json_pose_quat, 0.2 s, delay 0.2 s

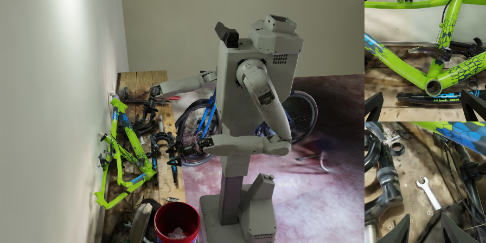R 564 -218 120, 31 71 -64, 93 -36 4, 35. L 456 234 176, 94 -3 -33, -2 -100 2, 89. Camera 534 1576 1332, -9 -82 -56, -99 11 0
{"right": {"position": [0.564, -0.218, 0.120], "rotation": [0.224, -0.741, -0.518, -0.364], "gripper": 0.035}, "left": {"position": [0.456, 0.234, 0.176], "rotation": [0.014, 0.816, -0.004, 0.578], "gripper": 0.089}}

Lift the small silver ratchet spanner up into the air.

{"right": {"position": [0.540, -0.278, 0.115], "rotation": [0.196, -0.793, -0.405, -0.411], "gripper": 0.036}}
